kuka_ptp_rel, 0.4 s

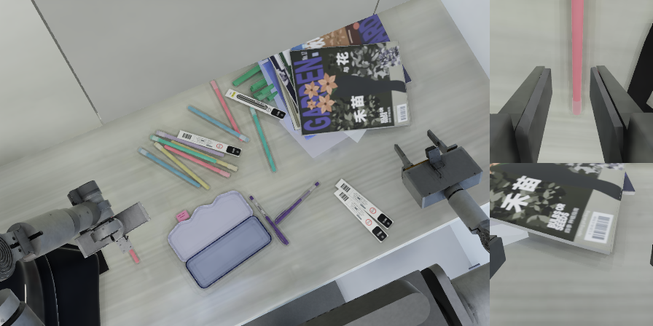R joints 60 -74 -77 -120 27 25 -7, 365 -416 77, 93 0 -38, 0 -100 1, 80. L joints -35 79 71 -110 87 -23 -90, 456 294 75, 25 2 -97, -13 99 -2, 19. Camera 55 158 1535, 28 -12 -95, -40 -91 0

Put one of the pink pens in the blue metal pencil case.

L: PTP_REL {A1 5.45, A2 1.94, A3 1.92, A4 4.74, A5 2.76, A6 2.51, A7 -3.45}
L: GRIP(19.2)
